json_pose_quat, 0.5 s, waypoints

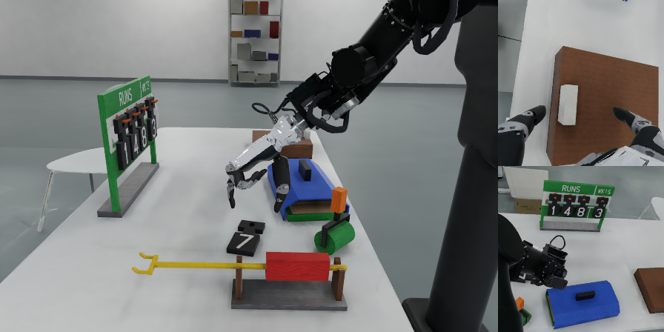R 364 -325 95, 28 48 -83, 91 16 39, 65, tips 0 87 197, 0 178 207, -11 117 143, -31 122 144, -48 130 145. L 481 184 53, -1 7 -100, 100 -6 -1, 75, tips 25 83 197, 27 182 208, 31 119 145, 49 121 142, 66 128 140. Camera 427 808 370, 10 -93 -36, -99 -11 1
{"right": {"position": [0.364, -0.325, 0.095], "rotation": [0.036, -0.582, -0.760, -0.285], "gripper": 0.065, "thumb": [0.000, 0.087, 0.197], "index": [0.000, 0.178, 0.207], "middle": [-0.011, 0.117, 0.143], "ring": [-0.031, 0.122, 0.144], "little": [-0.048, 0.130, 0.145]}, "left": {"position": [0.481, 0.184, 0.053], "rotation": [0.026, -0.728, -0.684, -0.020], "gripper": 0.075, "thumb": [0.025, 0.083, 0.197], "index": [0.027, 0.182, 0.208], "middle": [0.031, 0.119, 0.145], "ring": [0.049, 0.121, 0.142], "little": [0.066, 0.128, 0.140]}}

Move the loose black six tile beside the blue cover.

{"right": {"position": [0.363, -0.325, 0.094], "rotation": [0.037, -0.583, -0.760, -0.284], "gripper": 0.062, "index": [0.000, 0.179, 0.207]}, "left": {"position": [0.486, 0.177, 0.045], "rotation": [0.049, -0.733, -0.677, -0.053], "gripper": 0.071}}
